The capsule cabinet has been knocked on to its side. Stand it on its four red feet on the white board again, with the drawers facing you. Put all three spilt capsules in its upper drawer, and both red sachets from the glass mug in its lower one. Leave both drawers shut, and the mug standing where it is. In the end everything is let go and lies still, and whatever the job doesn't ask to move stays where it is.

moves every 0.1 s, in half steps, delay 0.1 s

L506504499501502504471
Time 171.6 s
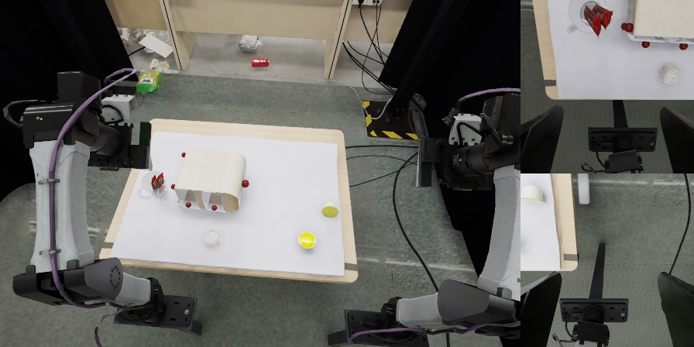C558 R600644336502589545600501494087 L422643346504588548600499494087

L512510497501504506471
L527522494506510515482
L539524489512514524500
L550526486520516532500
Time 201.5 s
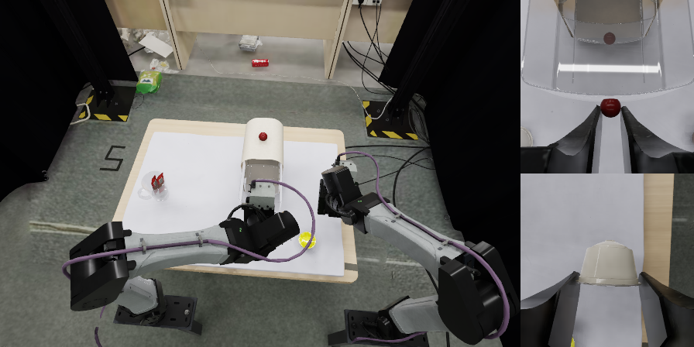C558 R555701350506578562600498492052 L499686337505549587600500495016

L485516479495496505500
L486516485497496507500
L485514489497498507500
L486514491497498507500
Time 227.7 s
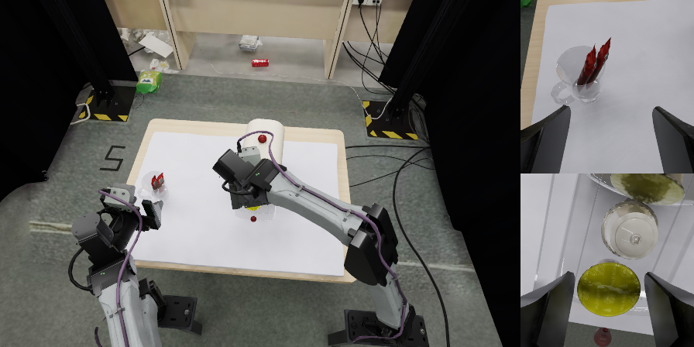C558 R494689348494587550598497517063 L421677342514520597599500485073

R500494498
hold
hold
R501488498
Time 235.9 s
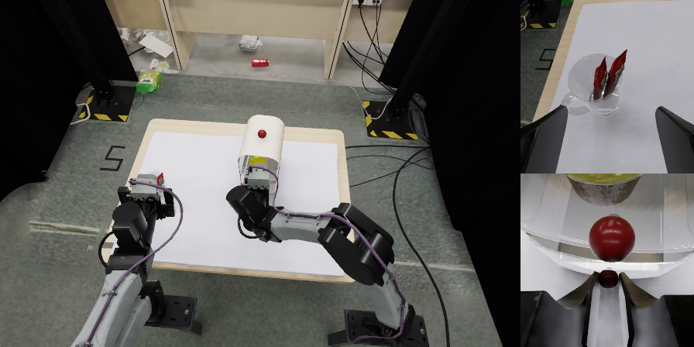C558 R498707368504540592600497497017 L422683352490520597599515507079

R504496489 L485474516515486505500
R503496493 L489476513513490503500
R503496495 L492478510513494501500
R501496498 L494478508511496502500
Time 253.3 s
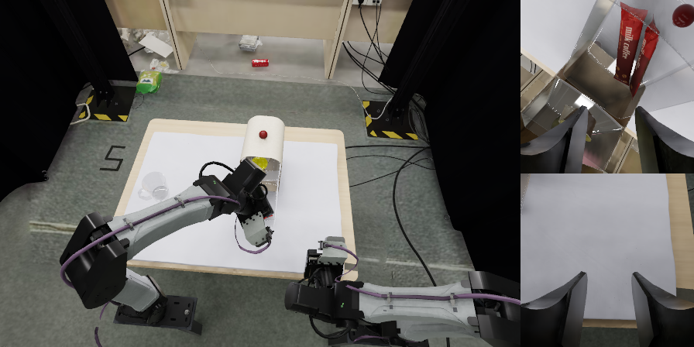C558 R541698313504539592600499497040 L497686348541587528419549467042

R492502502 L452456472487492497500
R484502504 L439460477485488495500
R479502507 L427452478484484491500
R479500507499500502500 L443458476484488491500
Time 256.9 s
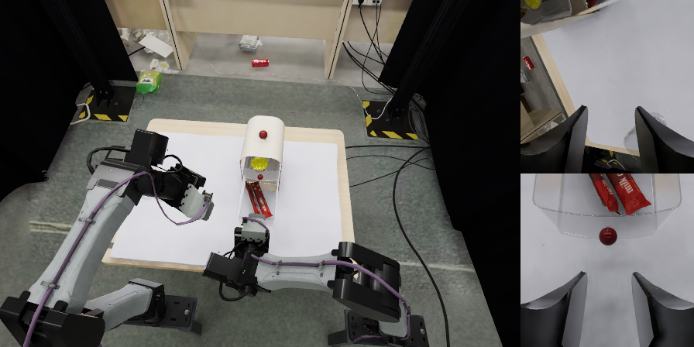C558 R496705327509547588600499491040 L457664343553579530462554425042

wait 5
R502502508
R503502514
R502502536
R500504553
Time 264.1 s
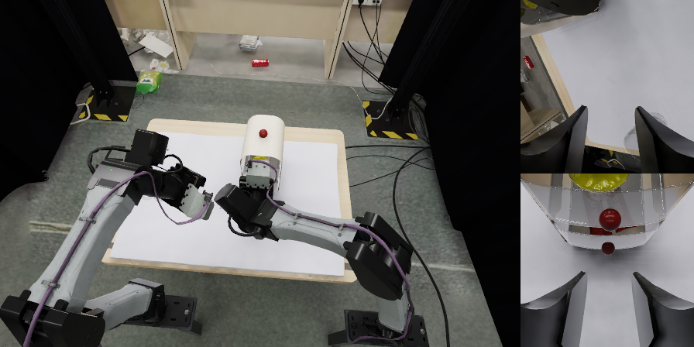C558 R499692357510547588599497490040 L457664344552580530462554425042

hold
hold
hold
hold
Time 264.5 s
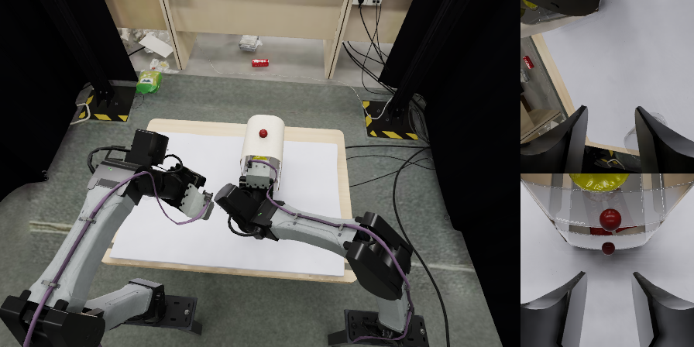C558 R499692357510547588599497490040 L457664344552580530462554425042

done
